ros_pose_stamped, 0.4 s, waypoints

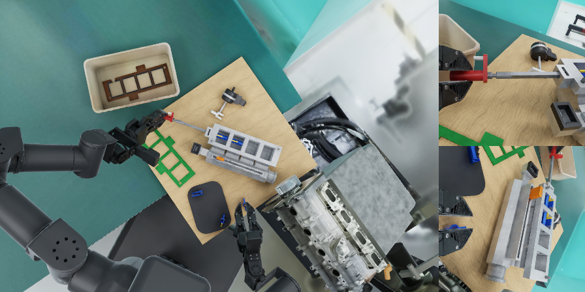R 277 -110 88, 62 49 -62, 56 -82 -9, 19. L 405 289 96, 71 -22 -66, -70 -12 -71, 16. Camera 356 33 1532, 4 3 -100, 50 -87 0
right_pose: {position: {x: 0.2773, y: -0.1104, z: 0.0880}, orientation: {x: -0.865, y: -0.245, z: -0.404, w: 0.167}}
right_gripper: {position: 0.0190}
left_pose: {position: {x: 0.4046, y: 0.2889, z: 0.0958}, orientation: {x: -0.655, y: 0.635, z: -0.365, w: 0.185}}
left_gripper: {position: 0.0160}

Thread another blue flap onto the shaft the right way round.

right_pose: {position: {x: 0.2680, y: -0.1216, z: 0.0765}, orientation: {x: -0.847, y: -0.284, z: -0.419, w: 0.160}}
right_gripper: {position: 0.0201}
left_pose: {position: {x: 0.4046, y: 0.2888, z: 0.0959}, orientation: {x: -0.654, y: 0.636, z: -0.365, w: 0.185}}
left_gripper: {position: 0.0000}
